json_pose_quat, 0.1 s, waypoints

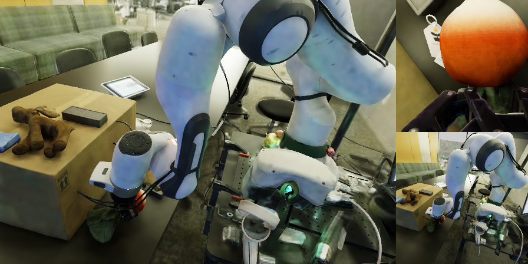R 476 219 45, 23 -14 -96, -81 51 -27, 37. Camera 190 656 678, 16 -84 -52, -95 -27 15
{"arm": {"position": [0.476, 0.219, 0.045], "rotation": [0.069, -0.478, 0.867, -0.119], "gripper": 0.037}}

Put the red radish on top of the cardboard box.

{"arm": {"position": [0.447, 0.213, 0.117], "rotation": [0.065, -0.484, 0.864, -0.119], "gripper": 0.000}}
